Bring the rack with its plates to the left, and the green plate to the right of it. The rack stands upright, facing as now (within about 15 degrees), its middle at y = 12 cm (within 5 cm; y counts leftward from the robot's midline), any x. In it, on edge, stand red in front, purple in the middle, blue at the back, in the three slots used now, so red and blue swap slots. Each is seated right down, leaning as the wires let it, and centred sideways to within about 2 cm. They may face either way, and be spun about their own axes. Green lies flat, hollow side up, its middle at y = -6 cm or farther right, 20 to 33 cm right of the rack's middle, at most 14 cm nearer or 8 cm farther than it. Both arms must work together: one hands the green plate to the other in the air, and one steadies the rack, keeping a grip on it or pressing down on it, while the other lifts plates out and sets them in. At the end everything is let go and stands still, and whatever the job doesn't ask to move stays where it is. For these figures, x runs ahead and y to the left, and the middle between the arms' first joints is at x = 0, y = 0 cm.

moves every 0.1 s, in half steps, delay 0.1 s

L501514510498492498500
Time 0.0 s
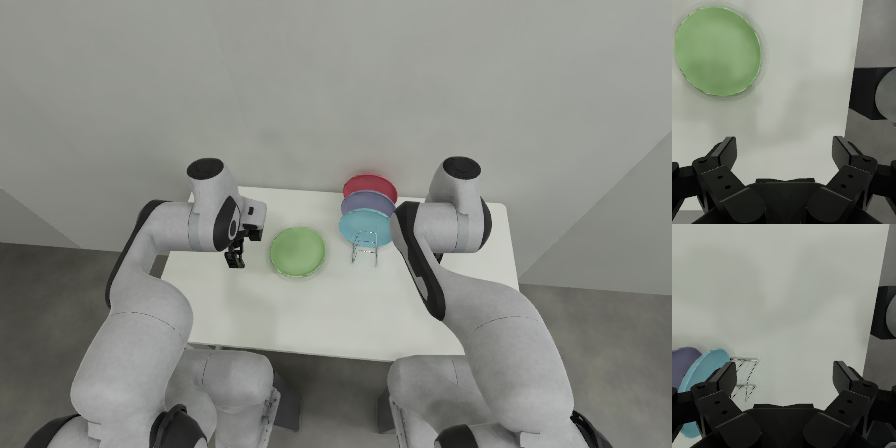C560 R551727361499600499497499400085e551642243 L431728361499600497495497400085e425642244

L500528522494484496500
L499564548485466491486
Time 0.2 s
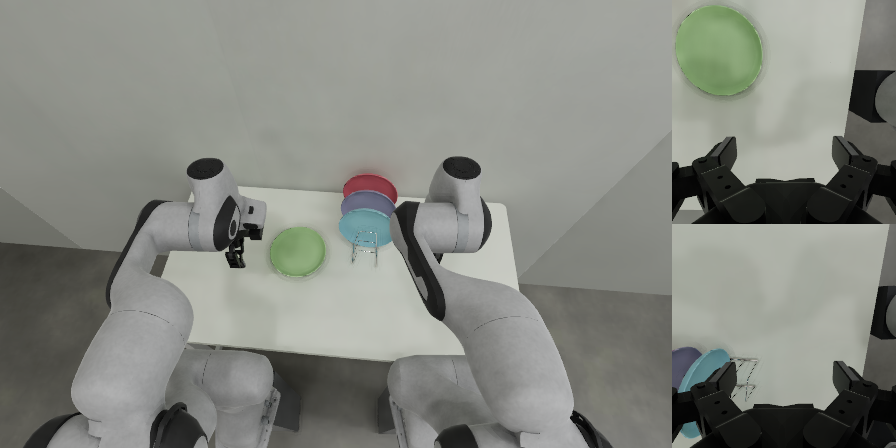C560 R551727361499600499497499400085e551642243 L431730361500600496499496400085e426641247

L501586568481452487486
L500600582479446485479
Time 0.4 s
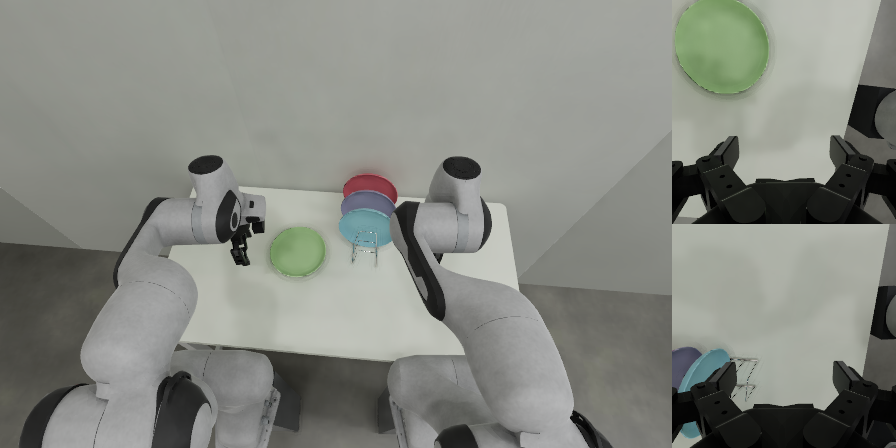C560 R551727361499600499497499400085e551642243 L431737366505599490514490402077e426637258

L502598582479444487488
L502594580479446487478
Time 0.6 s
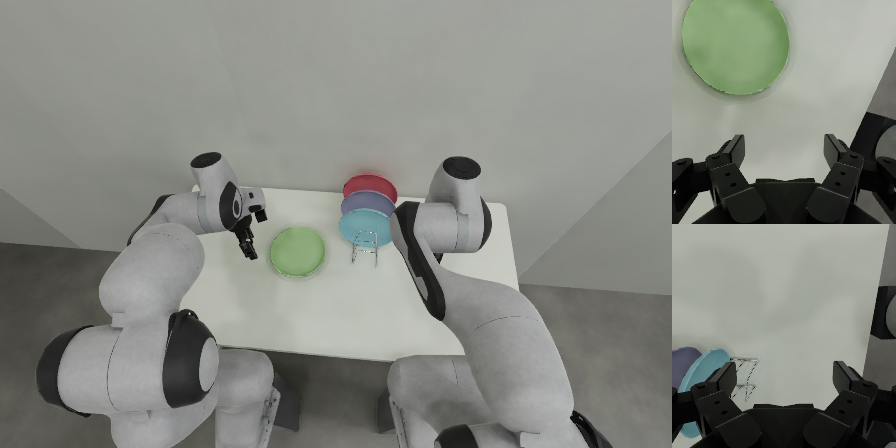C560 R551727361499600499497499400085e551642243 L431749374513598484534481408067e426634276

L502598580479446485486
L502600582479444485477
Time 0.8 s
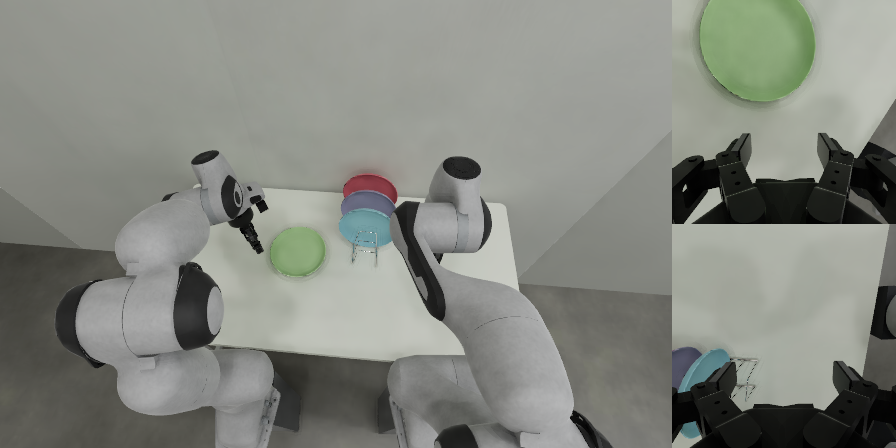C560 R551727361499600499497499400085e551642243 L431759382521596480551472419056e425635293

L500598582479444485484
L502592580481446487483
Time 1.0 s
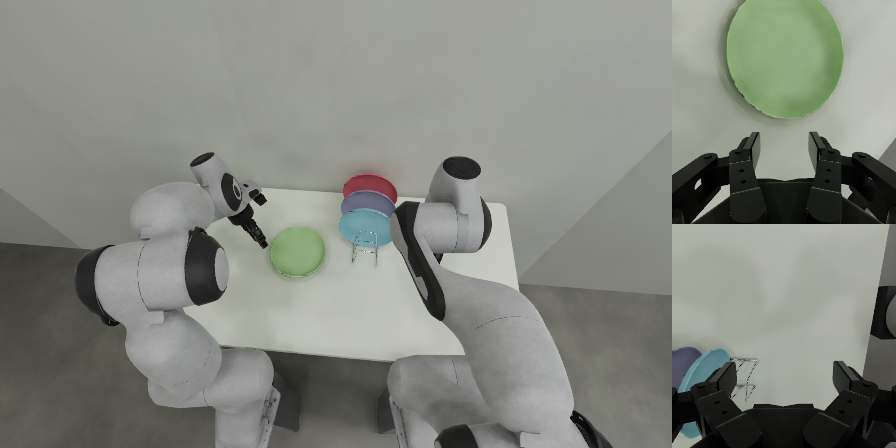C560 R551727361499600499497499400085e551642243 L431770390531593478565463434041e424640309

L502590576481448487490
L502564556487464491488
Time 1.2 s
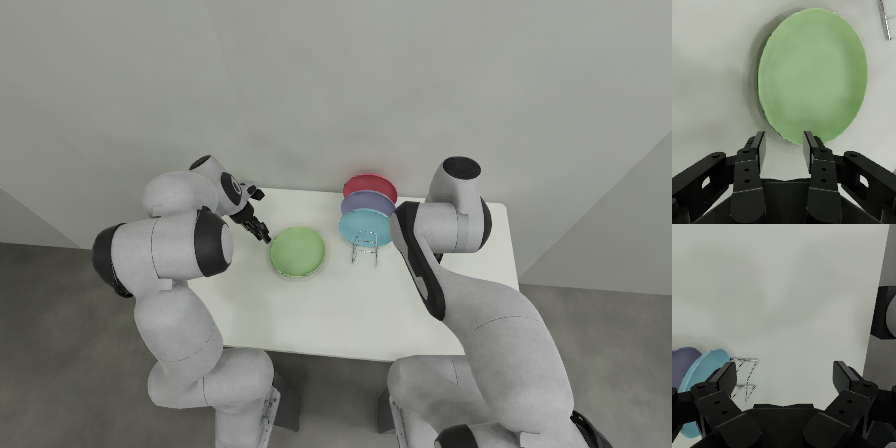C560 R551727361499600499497499400085e551642243 L431780398539589478575455452031e422646322

L503542538491478493500
L503510516496490496500
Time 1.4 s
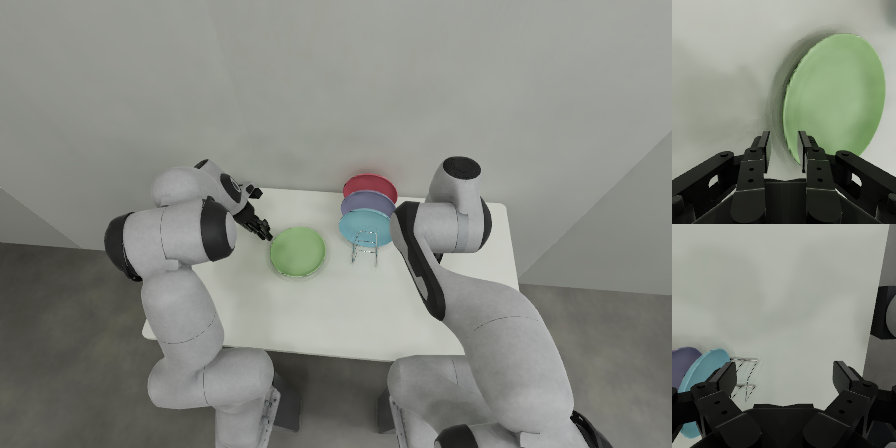C560 R551727361499600499497499400085e551642243 L431787404544587479579451463024e421651330

hold
hold
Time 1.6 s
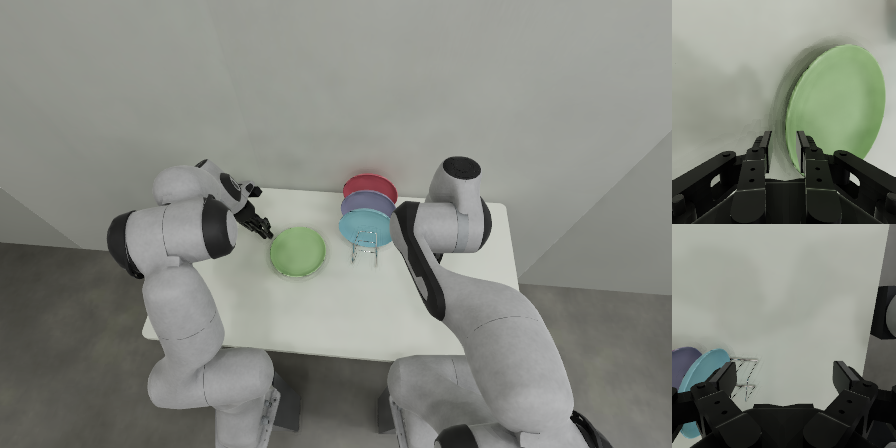C560 R551727361499600499497499400085e551642243 L431787405546587480579450466023e421652331

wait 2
L508512495
L515526491
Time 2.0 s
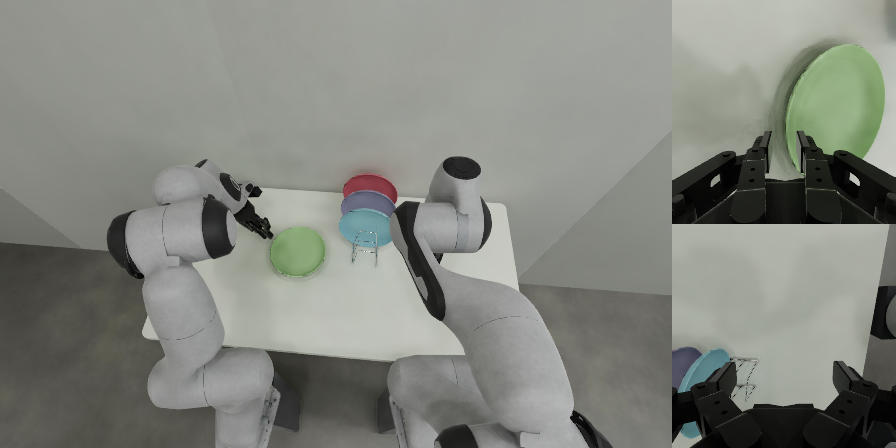C560 R551727361499600499497499400085e551642243 L431788405546586479579450465023e421652332

L521536490
L520538493
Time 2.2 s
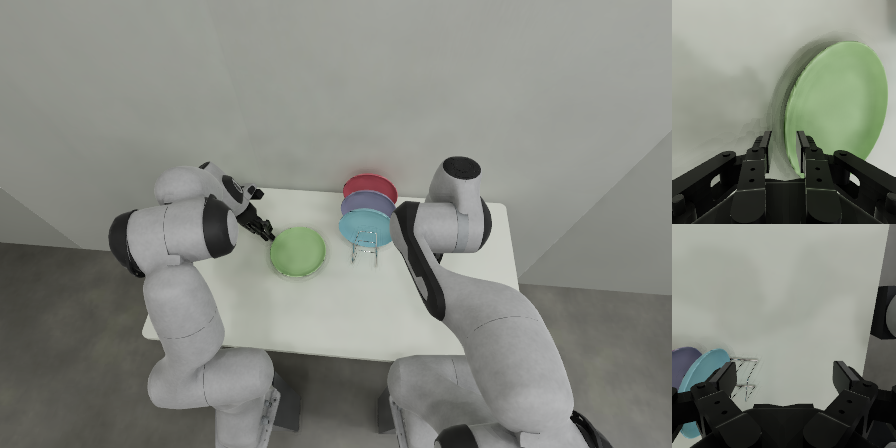C560 R551727361499600499497499400085e551642243 L433791403546586479579449465023e421653332

L514526497
L510518497
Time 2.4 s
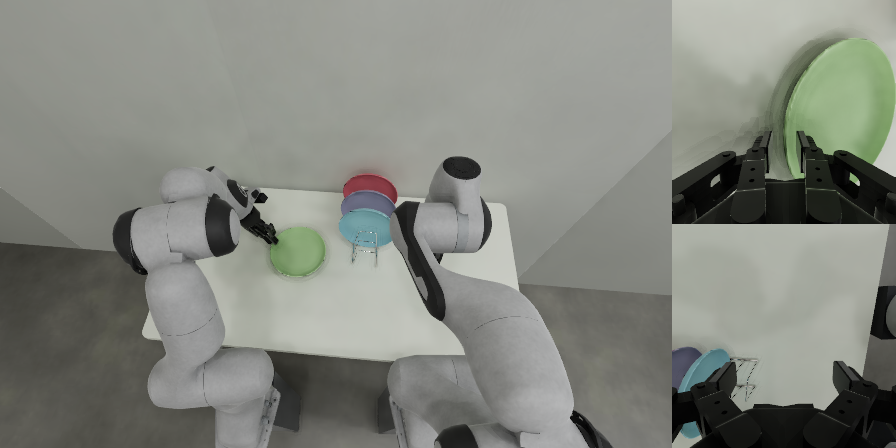C560 R551727361499600499497499400085e551642243 L435794403546586479579450465023e421654334

L506508500502498500477
L504504500502498500477
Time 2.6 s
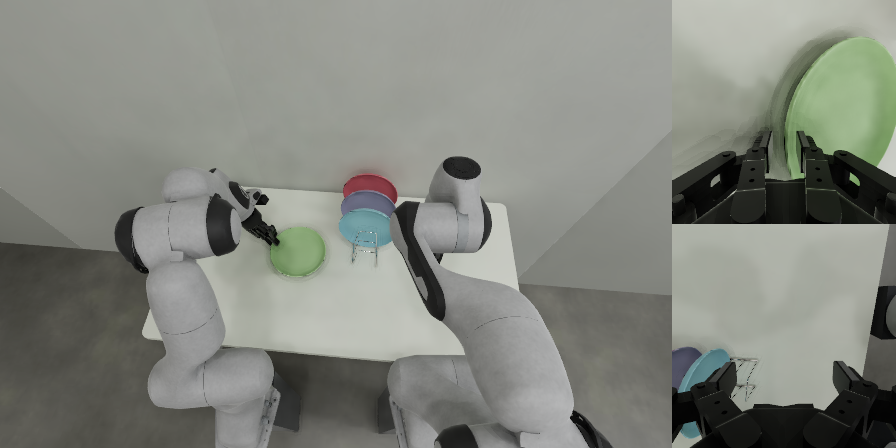C560 R551727361499600499497499400085e551642243 L436795403546586479579450466021e421655335

R494500504496508502500 L500502500500500500481
R489500509494514504500 L500500500500500500490
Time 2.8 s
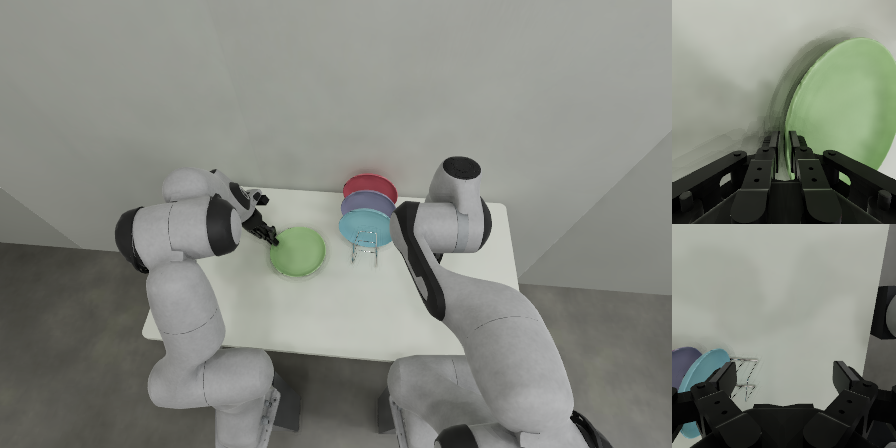C560 R551728361499600499496499400085e551642243 L436796402546586480579450466008e421655335

R473502520487530511490 L500474500500500498495
R462502527479544518490 L500444500498500494495
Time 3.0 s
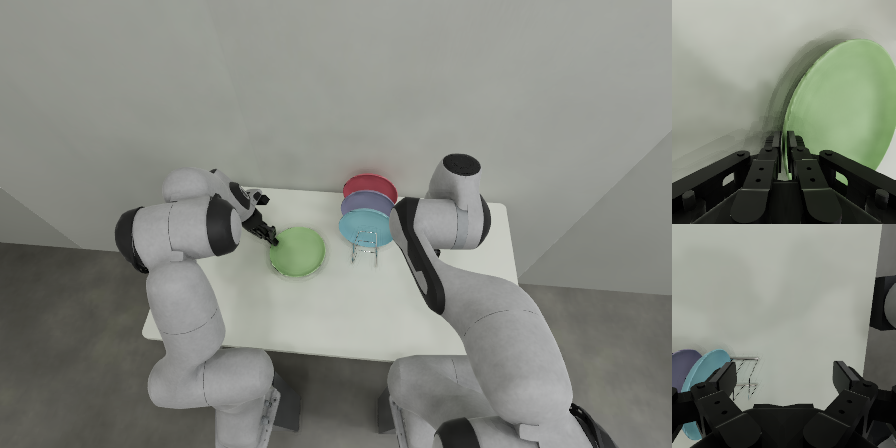C560 R549728362496600497488496401083e551640246 L436795403546586480579449465005e421654334

R456502533475550520485 L500392500498500494495
R456500535477550520493 L496364498
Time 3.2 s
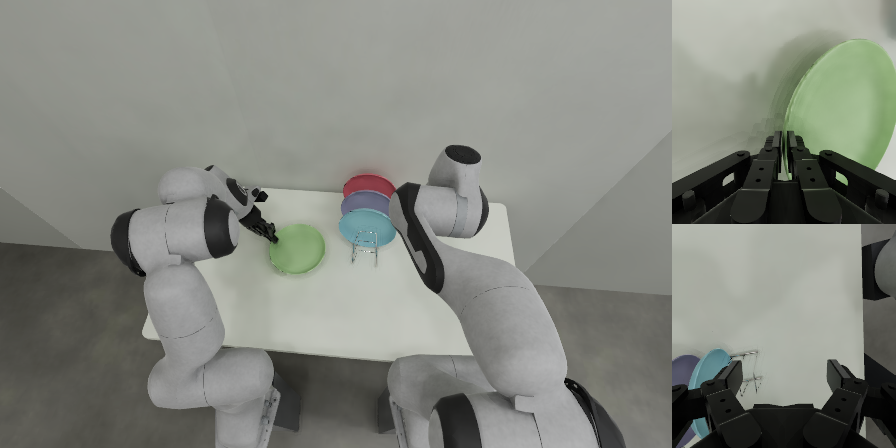C560 R545728364488599490471487405074e550638254 L436788403548585479578447466005e421652330

R454500531477550518487 L500352496
R452500532477552520492 L502358494498500498495
